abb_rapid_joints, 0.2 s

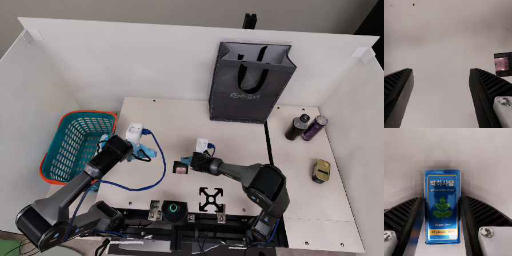R joints 54 101 -56 -32 44 83, 264 -57 162, 39 -6 -92, -10 -99 2, 39. L joints -31 64 -51 12 60 -27, 241 195 295, 41 -5 -91, -14 -99 -1, 64. Camera -131 -11 1084, 53 0 -85, 5 -100 3
T_ROB_R: MoveAbsJ [54.1,101.3,-56.2,-31.7,43.9,83.2], vmax, fine, tool0;
T_ROB_R: g_MoveTo 39.5;
T_ROB_L: MoveAbsJ [-30.9,63.8,-51.4,12.1,60.1,-26.9], vmax, fine, tool0;
T_ROB_L: g_MoveTo 63.9;

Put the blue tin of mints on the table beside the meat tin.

T_ROB_R: MoveAbsJ [53.7,101.3,-56.3,-31.6,44.0,83.2], vmax, fine, tool0;
T_ROB_R: g_MoveTo 0.0;
T_ROB_L: g_MoveTo 64.3;
